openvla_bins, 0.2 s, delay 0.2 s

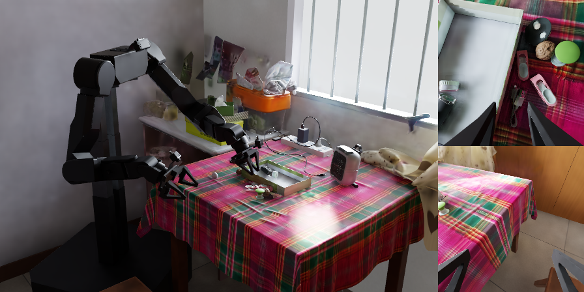R -103 151 1606, 86 48 -18, -37 34 -86, 99. L 139 97 1855, 49 87 1, -60 34 -72, 37. Camera 792, 0 -94 -34

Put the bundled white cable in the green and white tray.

128 128 128 128 128 128 253 128 128 128 128 128 128 97
